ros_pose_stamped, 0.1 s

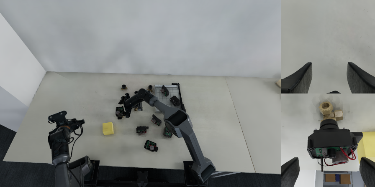R 350 146 55, -7 69 -72, -99 -10 0, 80. L 197 386 171, 58 28 -77, 44 -90 0, 45. Camera -94 -2 937, 54 2 -84, 4 -100 0
right_pose: {position: {x: 0.3498, y: 0.1461, z: 0.0550}, orientation: {x: -0.689, y: 0.622, z: 0.276, w: 0.251}}
right_gripper: {position: 0.0796}
left_pose: {position: {x: 0.1975, y: 0.3861, z: 0.1706}, orientation: {x: -0.916, y: -0.211, z: -0.333, w: 0.078}}
left_gripper: {position: 0.0452}

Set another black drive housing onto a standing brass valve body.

right_pose: {position: {x: 0.3479, y: 0.1210, z: 0.0757}, orientation: {x: -0.752, y: 0.563, z: 0.235, w: 0.249}}
right_gripper: {position: 0.0893}
left_pose: {position: {x: 0.1974, y: 0.3863, z: 0.1706}, orientation: {x: -0.916, y: -0.212, z: -0.333, w: 0.078}}
left_gripper: {position: 0.0454}
